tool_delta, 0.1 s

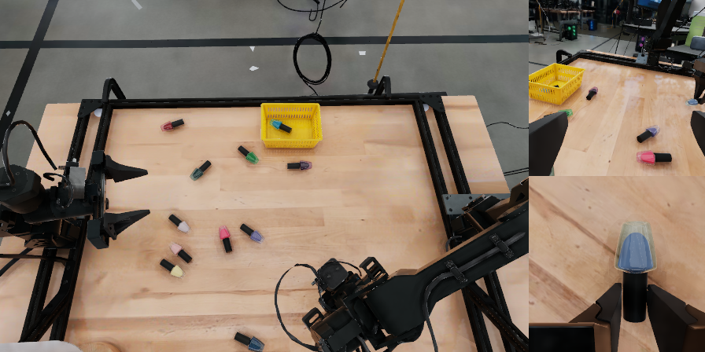R 145 706 60, -17 97 20, 77 0 63, 15. L -225 563 228, 97 12 21, 22 -10 -97, 80. Camera 742, 0 91 42, 100 0 0

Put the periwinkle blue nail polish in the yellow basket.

R543517471498500507485 L500500500500500500500
